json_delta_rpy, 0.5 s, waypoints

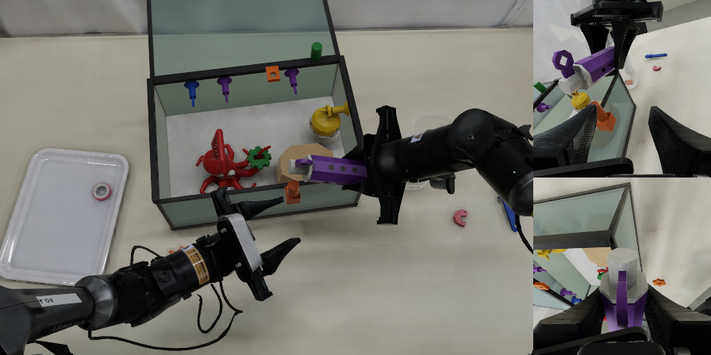R 297 -121 190, 20 53 -82, -98 8 -19, 37. L 224 -12 183, 50 -81 -29, -83 -37 -42, 56. Camera 3 4 852, 40 1 -92, -2 -100 -1

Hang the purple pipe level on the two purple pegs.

{"right": {"position": {"x": 4.7, "y": 1.9, "z": -1.9}, "rotation": {"roll": -0.3, "pitch": 2.1, "yaw": -3.0}, "grip": 0.00}, "left": {"position": {"x": 2.2, "y": 0.5, "z": 3.4}, "rotation": {"roll": -2.1, "pitch": 2.8, "yaw": 2.6}}}
